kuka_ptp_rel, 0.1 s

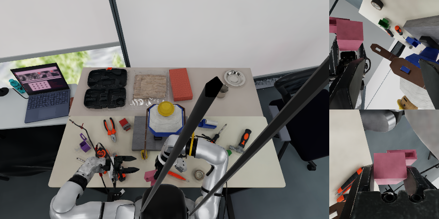R joints -117 -39 87 -5 -70 -69 -34, 147 31 166, -42 37 -83, -88 8 47, 32. L joints -18 109 -37 -20 88 -7 61, 193 123 155, 10 -91 -40, 81 31 -50, 58. Camera -2 0 981, 49 -1 -87, -1 -100 0

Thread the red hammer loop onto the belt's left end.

R: PTP_REL {A1 2.42, A2 -5.18, A3 0.02, A4 -4.08, A5 1.90, A6 2.52, A7 2.28}
R: GRIP(0.0)
L: PTP_REL {A1 -1.01, A2 -0.49, A3 0.79, A4 0.10, A5 -1.73, A6 -3.57, A7 -4.18}
L: GRIP(58.0)
